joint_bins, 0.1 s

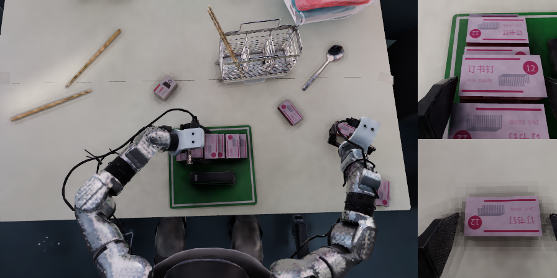R joints -26 -57 7 32 67 42 -10, 342 -395 21, 65 -28 -71, -42 -91 -2, 82. L joints -62 44 -71 19 -45 8 -48, 301 0 44, 1 -81 -59, -100 -1 0, 78. Camera 149 7 863, 21 -1 -98, -1 -100 1

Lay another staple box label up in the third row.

128 129 128 129 127 127 128 255 128 128 128 128 128 128 128 246
